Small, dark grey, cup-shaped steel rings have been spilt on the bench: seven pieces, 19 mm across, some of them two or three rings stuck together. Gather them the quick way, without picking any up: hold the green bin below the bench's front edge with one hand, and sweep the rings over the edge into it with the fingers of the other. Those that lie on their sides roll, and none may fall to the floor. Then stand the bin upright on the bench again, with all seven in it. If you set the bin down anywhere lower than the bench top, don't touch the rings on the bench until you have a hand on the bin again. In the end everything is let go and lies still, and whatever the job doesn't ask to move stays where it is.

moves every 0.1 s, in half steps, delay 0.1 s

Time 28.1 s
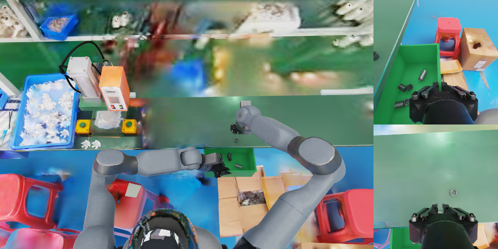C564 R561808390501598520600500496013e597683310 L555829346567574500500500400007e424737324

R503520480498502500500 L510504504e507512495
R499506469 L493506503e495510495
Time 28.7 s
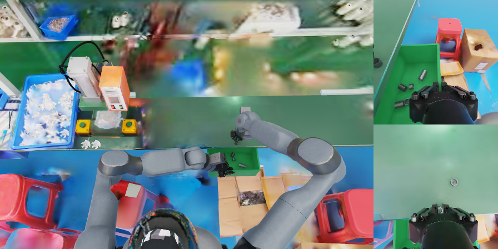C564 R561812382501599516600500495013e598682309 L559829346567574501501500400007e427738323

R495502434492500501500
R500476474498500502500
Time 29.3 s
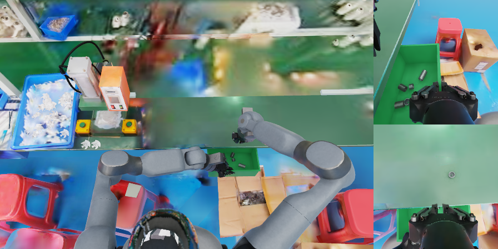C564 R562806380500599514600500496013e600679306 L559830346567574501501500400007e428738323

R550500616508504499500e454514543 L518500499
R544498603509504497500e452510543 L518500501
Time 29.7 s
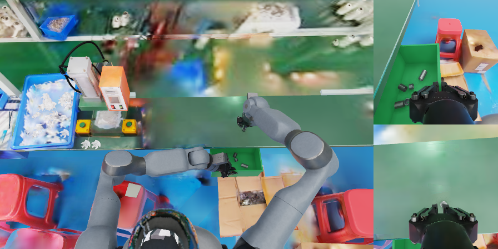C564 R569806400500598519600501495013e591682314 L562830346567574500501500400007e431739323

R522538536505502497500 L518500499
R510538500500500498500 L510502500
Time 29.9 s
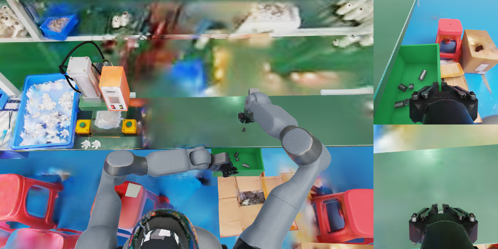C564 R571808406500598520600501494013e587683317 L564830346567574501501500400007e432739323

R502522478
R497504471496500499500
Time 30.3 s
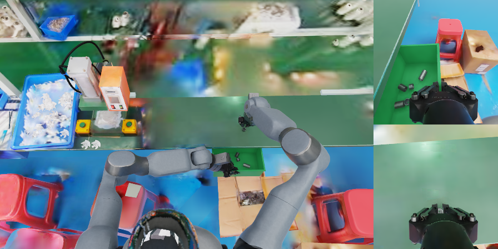C564 R572812401501598518600500494013e588684317 L565830346567575501501500400007e433739323

R496498439492500501500
R493500430492500501500
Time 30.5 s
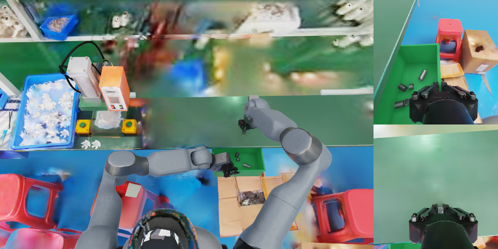C564 R571812396501599515600500494013e588681316 L565830346567575501501500400007e433739323

R494502428494500501500
R492500428
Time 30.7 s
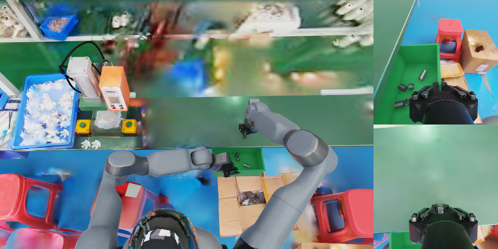C564 R571812389501599513600500494013e591679314 L565830346567575500501500400007e433739323

R494500428
R490500427
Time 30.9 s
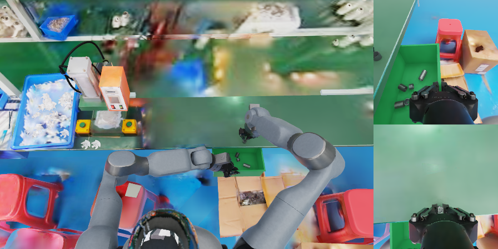C564 R571812383501599512600500493013e594677311 L565830346567575500501500400007e433739323

R490502427
R501470447
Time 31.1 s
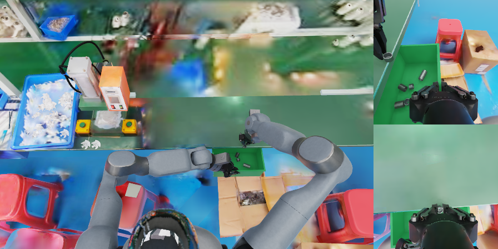C564 R570812376501599512600500493013e597675307 L565830346567574500501500400007e433739323

R514442466
R510452491
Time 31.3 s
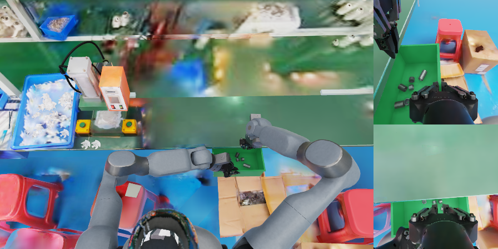C564 R571809371501599512600500494013e600672303 L565830346567574500501500400007e433739323

R503484496e497482493
R501502494e491492505
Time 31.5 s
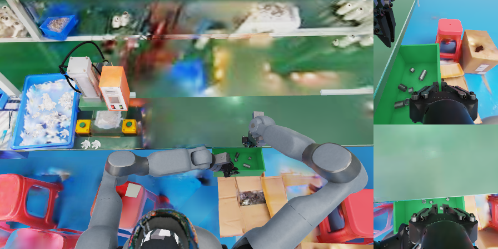C564 R572805370501599512600500494013e601670300 L565830346567574500501500400007e433739323

hold
hold
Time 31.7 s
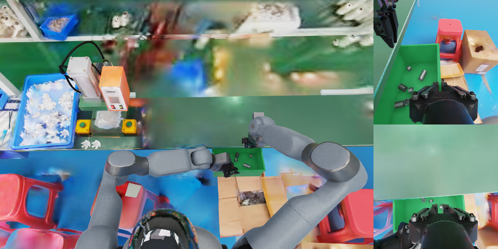C564 R572805370501599512600500494013e600669301 L565830346567574500501500400007e433739323

hold
hold
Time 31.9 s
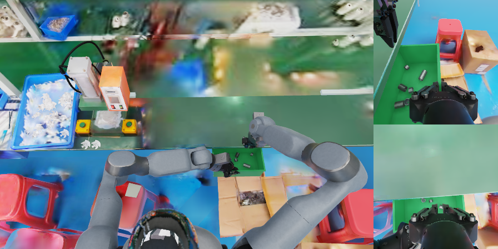C564 R572805370501599512600500494013e600669301 L565830346567574500501500400007e433739323

hold
hold
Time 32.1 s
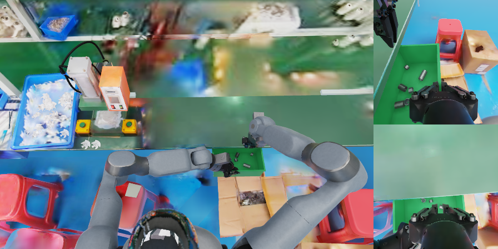C564 R572805370501599512600500494013e601669300 L565830346567574500501500400007e433739323

R525478494510492502500 L495500471
R553454486518484501500 L489500443
R568444479522484504500 L483492420
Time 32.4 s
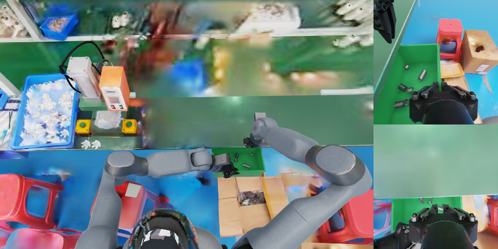C564 R575802370500599517600500498013e604668295 L564830344567575501501501400007e432740323

R560444478521482506500e552480391 L483482420
R560444478522482504500e542482391 L482440446
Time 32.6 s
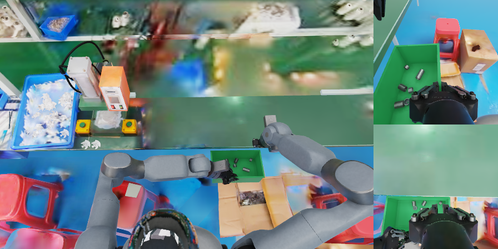C564 R582796368498597525600501505013e612667284 L562829336566575501501500400007e428741322

R566440481522482502500 L485404471
R564442480522484504500 L488378496
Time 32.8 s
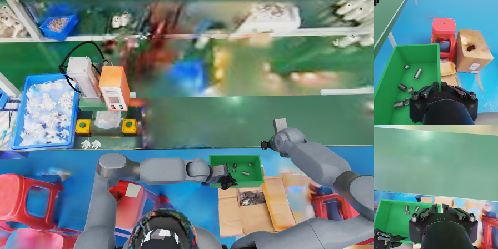C564 R589790366495595532599501512013e616666272 L560824331566575500501499400007e424740322

R564442482522484504500e522496394 L486378500
R561440484522482504500e493458422 L486382500e472422524
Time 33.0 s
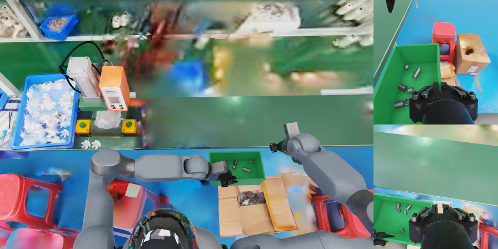C564 R596785364492592539598501519013e620668260 L559812331566575500501499400007e420735324

R572438483522482502500 L485382504e476412524
R548466490512492502500 L481396531
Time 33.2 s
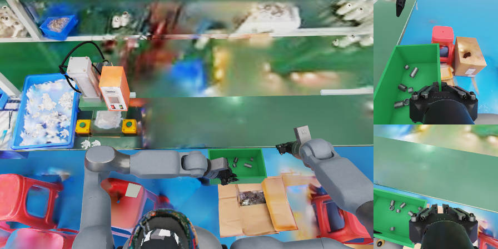C564 R601779362487588545596501526013e620664253 L557800330567574499501498400007e418728326

R523488498 L476410557
Re486474514 L478448594
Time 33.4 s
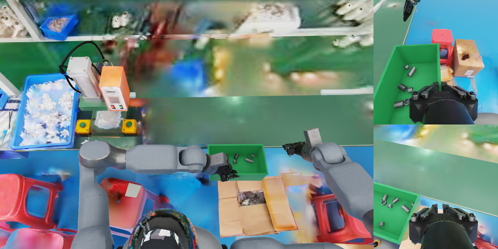C564 R606776361486587548596500528013e619661249 L556791333567574499500499400007e416720327

Re483470517 L480480618e506430513
R503504496 L478502630e518436513
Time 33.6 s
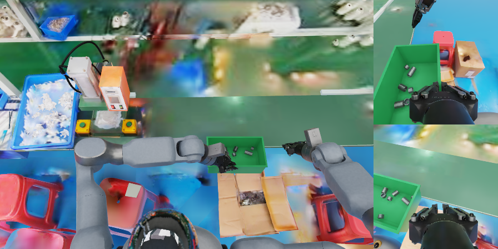C564 R606775362486587548596501528013e618660250 L554786341567574498499498400007e415715328

L478502632
L480502631
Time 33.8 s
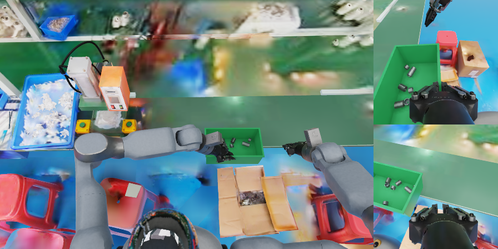C564 R606776361486587548596500528013e617658251 L552786353567574498499499400007e417709330

Re490486511 L480504631
Re490484513 L481504629
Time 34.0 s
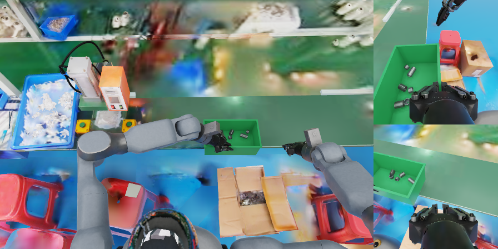C564 R606776361486587548596500528013e616658252 L551787364567574498499499400007e420707330

L479504628
L483524588
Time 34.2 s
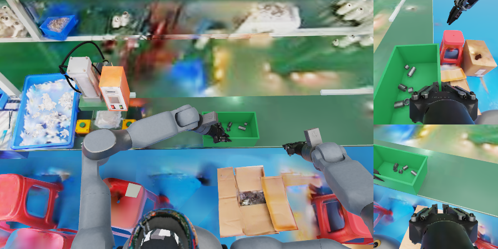C564 R606776361486587548596500528013e615656253 L550787375567574498499499400007e424707331

L488544551
L492544513
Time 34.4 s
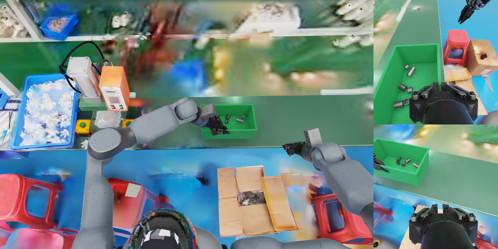C564 R606776361486587548596500528013e615656253 L549790383567574500500500400007e428708331

L496530501
Re493490507 L499516506
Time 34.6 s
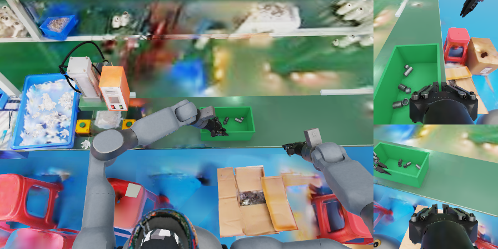C564 R606776361486587548596500528013e615656253 L548794383567574500500499400007e429710331

Re493490507 L497518506
L497514504e500518498
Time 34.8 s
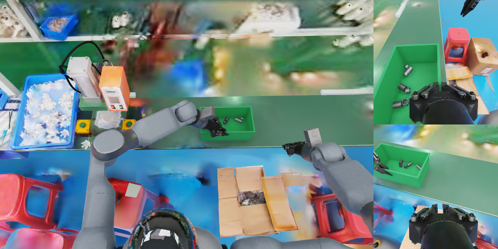C564 R606776361486587548596500528013e615655254 L549795383567574500500500400007e429711331

L493510503e496514497
L494506501
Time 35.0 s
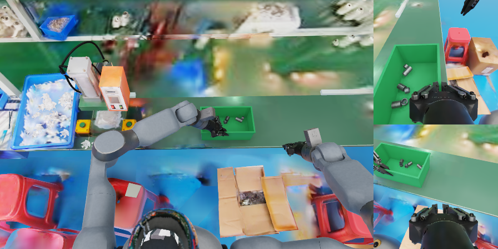C564 R606776361486587548596500528013e615655254 L549796383567574500500500400007e429712331

L493504503
L493504503
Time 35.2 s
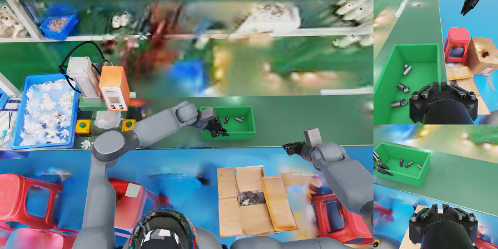C564 R606776361486587548596500528013e615655254 L549796383567574500500500400007e429713331

L493504503
L493504503
L493504503
L493504503
L493504503
L496504501
hold
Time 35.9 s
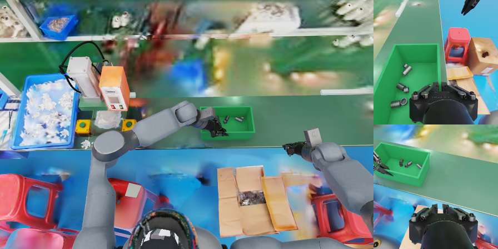C564 R606776361486587548596500528013e615655254 L549796384567574500500500400007e429713331

hold
hold
L500502500500500500534
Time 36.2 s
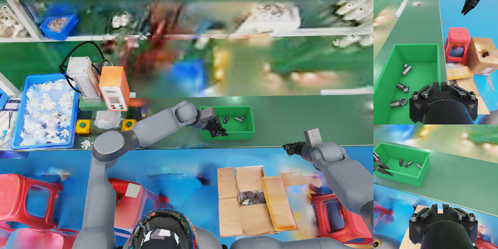C564 R606776361486587548596500528013e615655254 L549796384567574500500500400007e429713331

L500502500500500500534
L500500502502500500528
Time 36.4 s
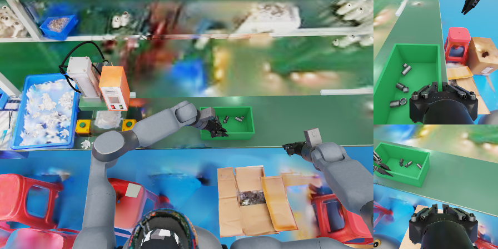C564 R606776361486587548596500528013e615655254 L548797383567574500501500400021e429713331

L500498500502500500510
hold
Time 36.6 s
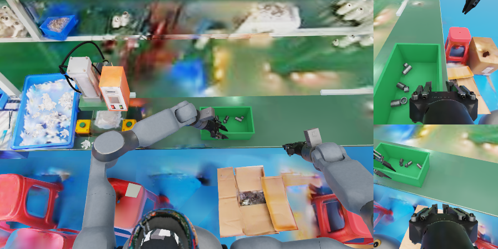C564 R606776361486587548596500528013e615655254 L548797384567574501501500400039e429713331

L502498498
L502498498
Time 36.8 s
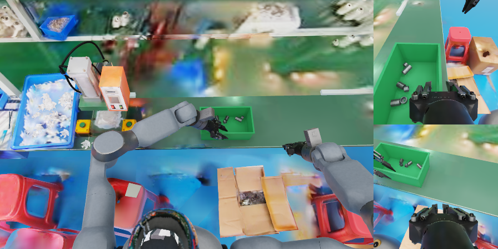C564 R606776361486587548596500528013e615655254 L548797384567574501501500400039e429713331

L504498499
L488480500
L472462499
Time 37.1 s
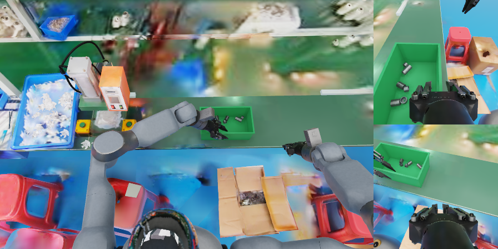C564 R606776361486587548596500528013e615655254 L548797384567575501501500400039e428713331

L459448501500502502500
L462444496
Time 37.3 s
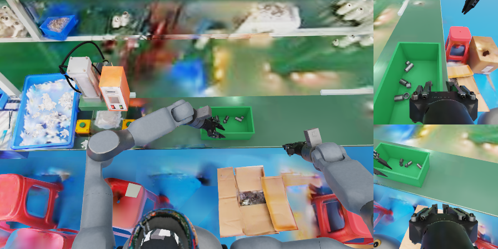C564 R606776361486587548596500528013e615655254 L543793384566575501501500400039e424710331

L448438495501502518505
L430436495501502533505
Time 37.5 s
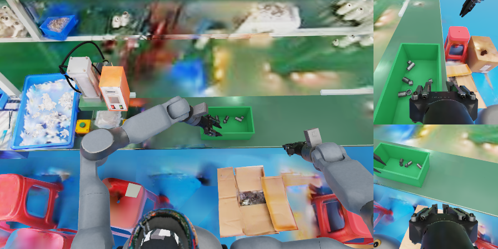C564 R606776361486587548596500528013e615655254 L538789384563577500501499400040e421706331

L430424496502502539509
L423432499501502541507
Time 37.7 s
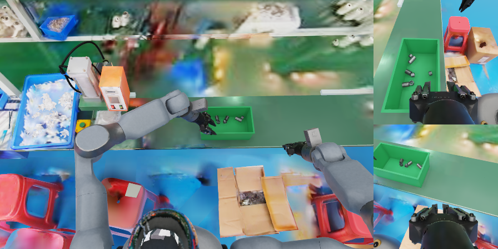C564 R606776361486587548596500528013e615655254 L530782384553585500501499400044e420697330

L460458499502502523500
L494482501503502507500
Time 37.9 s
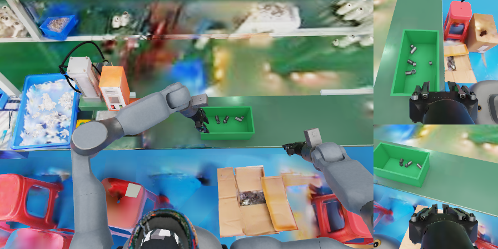C564 R606776361486587548596500528013e615655254 L523776384542591500501500400049e421688330

L501504496e506492499
L503500496
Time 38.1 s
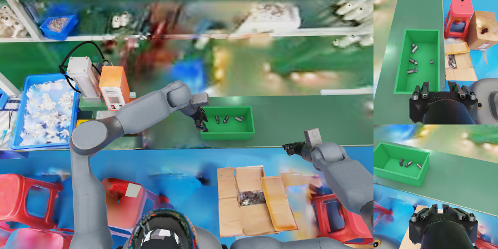C564 R606776361486587548596500528013e615655254 L522775384540591500501500400049e421686329

L504496499
L507496497
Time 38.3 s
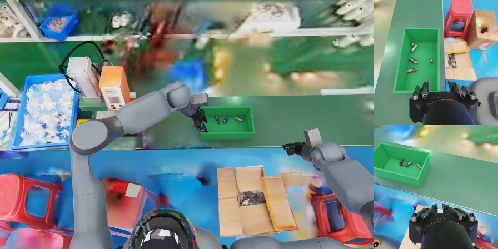C564 R606776361486587548596500528013e615655254 L522776384540592500501500400049e422686329

L507498497
L507496497
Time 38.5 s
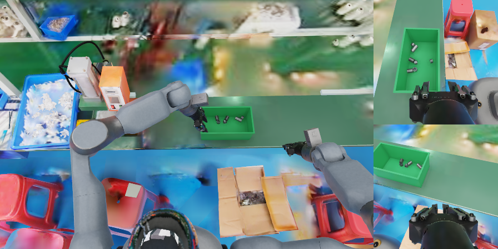C564 R606776361486587548596500528013e615655254 L522776384540592500501500400049e422686329

L507496497
L507498497
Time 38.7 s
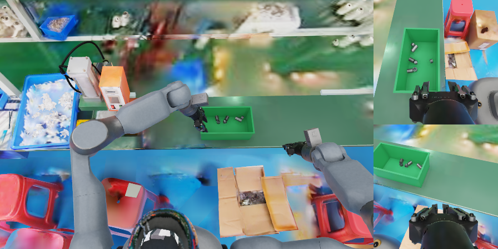C564 R606776361486587548596500528013e615655254 L522776384540592500501500400049e422686329

L507498497
L507496497
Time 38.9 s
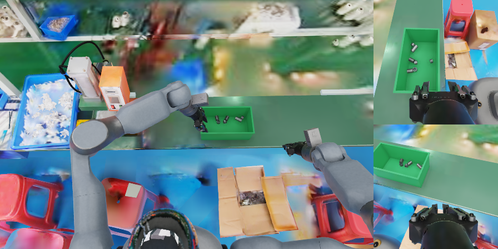C564 R606776361486587548596500528013e615655254 L522776384540592500501500400049e422686329

L507496497
L507498497
